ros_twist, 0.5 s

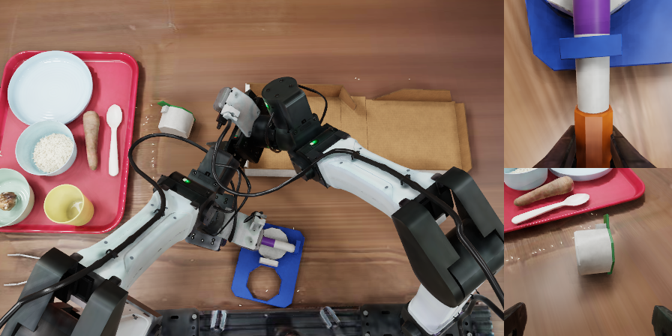R 363 97 127, 34 77 -54, 92 -40 0, 79. L 183 104 39, -6 -20 -98, -95 31 -1, 19. Camera 45 44 905, 29 0 -96, -2 -100 -1

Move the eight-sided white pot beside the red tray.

right_twist: {linear: {x: 0.000, y: 0.000, z: -0.001}, angular: {x: 0.00, y: 0.00, z: 0.00}}
right_gripper: {position: 0.079}
left_twist: {linear: {x: 0.000, y: 0.000, z: 0.000}, angular: {x: 0.00, y: 0.00, z: 0.00}}
left_gripper: {position: 0.000}
